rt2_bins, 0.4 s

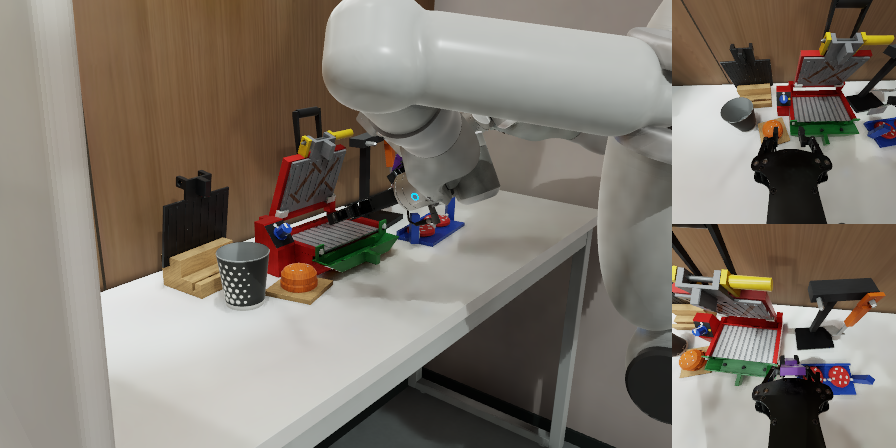R 569 -97 148, 77 9 -64, 13 -99 1, 16. L 497 147 142, 89 -1 -45, -2 -100 0, 36. Camera -152 909 467, 62 -71 -32, -75 -66 0

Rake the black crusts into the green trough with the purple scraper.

0 150 105 124 125 155 135 255 123 94 101 129 135 130 124
